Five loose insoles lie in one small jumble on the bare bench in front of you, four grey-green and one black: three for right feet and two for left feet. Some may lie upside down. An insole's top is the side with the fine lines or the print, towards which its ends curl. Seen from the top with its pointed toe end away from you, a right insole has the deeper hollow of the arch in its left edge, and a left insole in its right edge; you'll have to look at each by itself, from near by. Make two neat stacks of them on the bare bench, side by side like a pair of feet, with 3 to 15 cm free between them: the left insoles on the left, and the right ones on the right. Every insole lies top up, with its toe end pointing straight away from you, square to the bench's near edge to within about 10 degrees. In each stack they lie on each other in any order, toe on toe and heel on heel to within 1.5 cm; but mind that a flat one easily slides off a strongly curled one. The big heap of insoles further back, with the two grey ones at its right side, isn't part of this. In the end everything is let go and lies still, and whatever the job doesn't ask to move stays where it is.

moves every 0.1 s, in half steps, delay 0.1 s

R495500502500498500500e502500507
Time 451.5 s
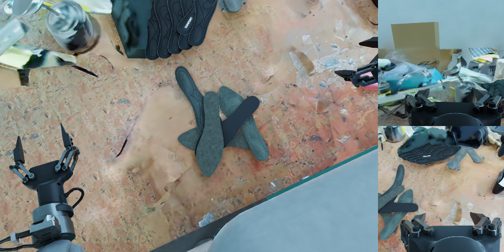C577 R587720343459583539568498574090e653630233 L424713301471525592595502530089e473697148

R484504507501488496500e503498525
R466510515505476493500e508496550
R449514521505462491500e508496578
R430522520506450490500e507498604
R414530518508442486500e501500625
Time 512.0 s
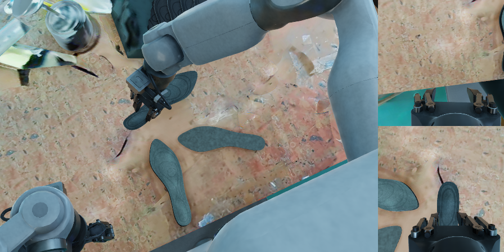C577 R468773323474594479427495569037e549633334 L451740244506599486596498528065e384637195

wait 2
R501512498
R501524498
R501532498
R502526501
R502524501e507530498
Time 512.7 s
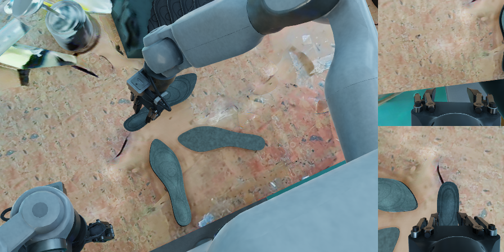C577 R468777322474594479427496569037e548636334 L451740244506599486596498528065e384637195

R501524503e511532500
R503520499501502498490
R504514501
R499508502
R499506502e511516500
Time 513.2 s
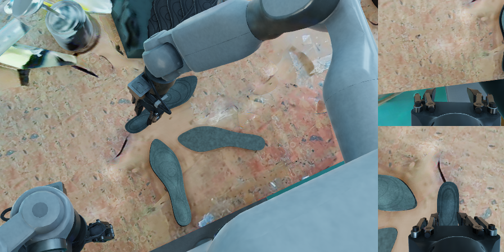C577 R468782322475595479427496569037e549641334 L451740244506599486596498528065e384637195

R500504500500500500530e511514500
R500502500500502500530
R501502503500502500524
R501500503500502500507
hold
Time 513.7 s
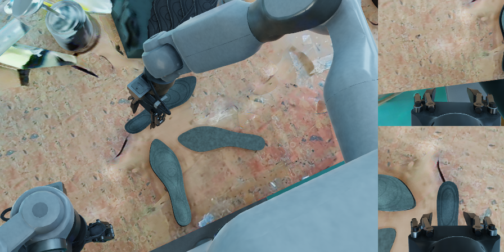C577 R468782322475595480427496569065e550642334 L451740244506599486596498528065e384637195

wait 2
R500482500
R500466500
R499436502
R499416504
R498396506
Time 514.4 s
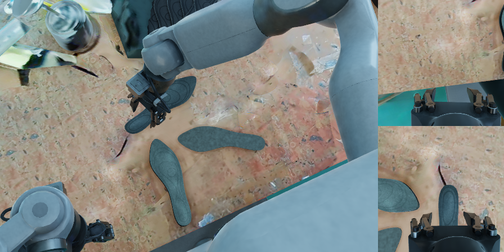C577 R468774322475595479428496569065e552637335 L451740244506599486596498528065e384637195

R498388506
R498428506e527460502
R496472505e515490501
hold
R503502497
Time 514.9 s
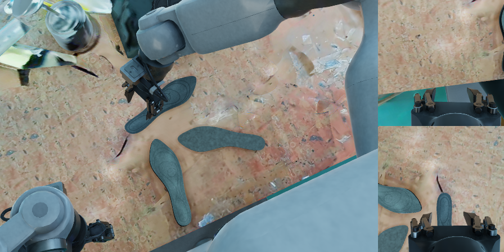C577 R468758323474595480428495569065e558627336 L451740244506599486596498528065e384637195

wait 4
R503502499e502498501
R505504491497508501500e506496500
R514510486495518502500e515494501
R528518483495528502500e523492502
R543524484495536502500e530488501
R562528483494542498500e534486500
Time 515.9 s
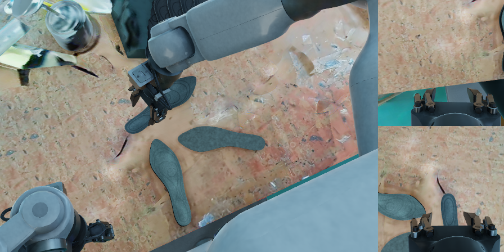C577 R471761320469593481440496580065e561626336 L451740244506599486596498528065e384637195

R582532487495546492500e538486502
R601536488496550488500e539486500
R622538489498552482500e541486499
R644538487500552477500e541486499
R653530482502548473500e540486496
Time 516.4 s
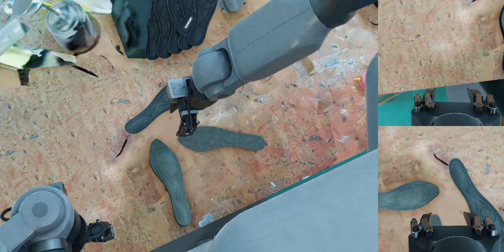C577 R494769317472596492480502598065e570623336 L451740244506599486596498528065e384637195

R658524475501542470500e537488497
R647516473501536470500e534490496
R630508473502530473500e527492497
R599502476502522479500e520494497
R562498483501512487500e511494498
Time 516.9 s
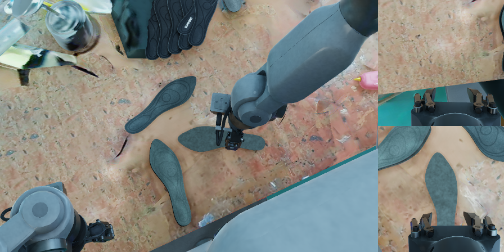C577 R529774310495600500514501599065e577621335 L451740244506599486596498528065e384637195

R526498495500504494500e504496500
R506498502
R500500506
R500500506
R500500506
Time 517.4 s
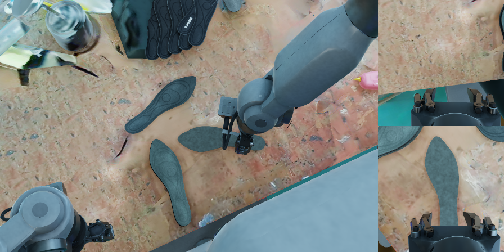C577 R535774309499600500517501599065e578621335 L451740244506599486596498528065e384637195

R500500504
R500500504
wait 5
R497502503
R495504502
R494506500
R494508498e473496503
R493508497e469496503
R496508500
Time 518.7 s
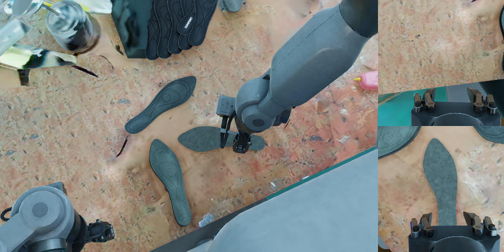C577 R534775309499600500518500598065e576621336 L451740244506599486596498528065e384637195

R494506500
R497508497
R495508496
R495508496e482502502
R493508495e480500501
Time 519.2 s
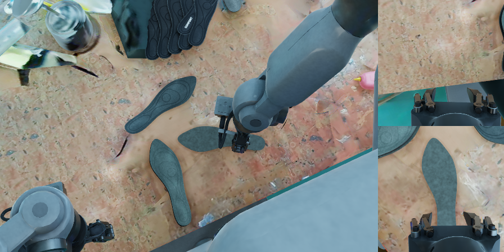C577 R533777310499600500517500598065e573622336 L451740244506599486596498528065e384637195

R497510497
R496510499
R498508495
R498508495
R498510495
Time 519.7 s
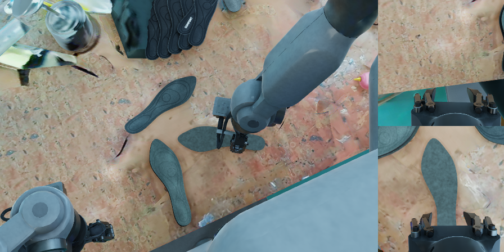C577 R532778310499600500517500598065e570622336 L451740244506599486596498528065e384637195

R497510497
R495510496
R495510496
R495508496
R497508497
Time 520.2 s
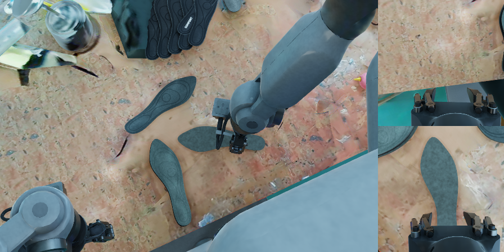C577 R532780310499600500518500598065e569624336 L451740244506599486596498528065e384637195

R495508496
R496508494
R496506494
R497506497
R497506497
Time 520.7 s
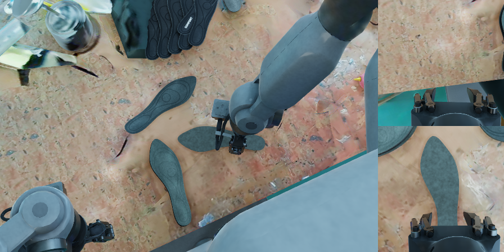C577 R532782310499600500517500598065e569626336 L451740244506599486596498528065e384637195

R497508497
R497508497
R497506497
R500500500
hold
R500498500
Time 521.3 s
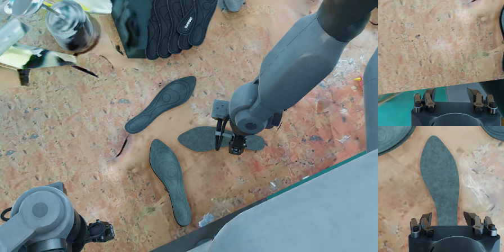C577 R532783310499600500517500598066e568626336 L451740244506599486596498528065e384637195

hold
R501500498500500500460
R501500496500500500460
R501500496500500500464
R501500492498500499477
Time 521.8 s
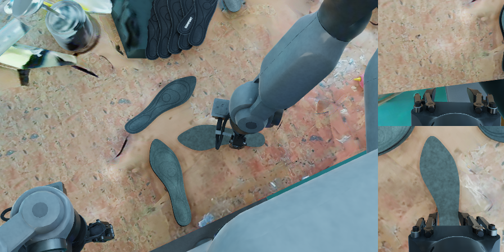C577 R532782311499600501517499598043e569626336 L451740244506599486596498528065e384637195

R500502494498500499477
R500502494498500499477
R500492496
R500484496
R500470496
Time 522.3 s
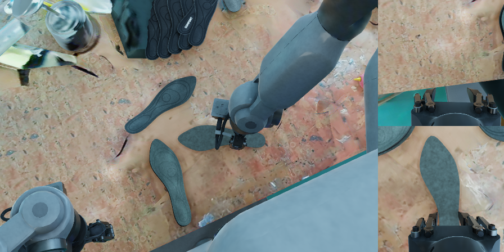C577 R532782310500600500518500598043e569625336 L451740244506599486596498528065e384637195

R500460496
R499440497
R498422499
R498412499
R498412499e511408476
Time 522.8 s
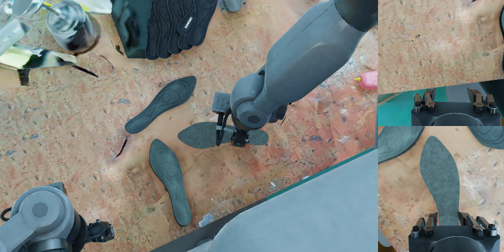C577 R532768310500600500518500598043e573615335 L451740244506599486596498528065e384637195

R498446499e498438484
R498478506
hold
R500500496
R500500494
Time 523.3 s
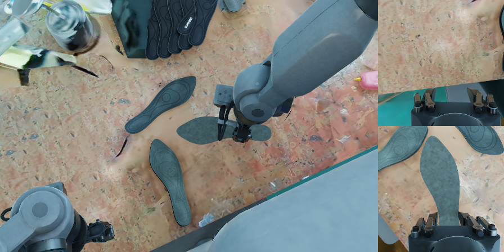C577 R532759310500600500518500598043e575604332 L451740244506599486596498528065e384637195

R500500496
R500500496
R500500496
R500500496
R500500496
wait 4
R491496495498498510490 L509500510509506493505
R482492491495496519490 L515502521520512488505
R487490495495498519490 L515502517519510490500
R485488499497500520490 L516502515519510490500
R482488495496498522490e542496491 L518502520520512486500
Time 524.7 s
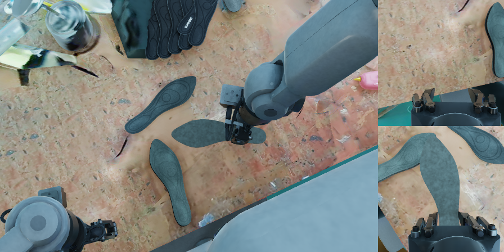C577 R528758308487599497514505599043e581604331 L453740248512599498597488520069e385637189

R485490494495498518490e536496490 L516502515518510488500
R486490497495498518490 L515502517519510490500
R481488495494498521490 L518502520521512489500
R486490497495500518490 L517502513517510489500
R485490499497500518490 L515504512517510489500
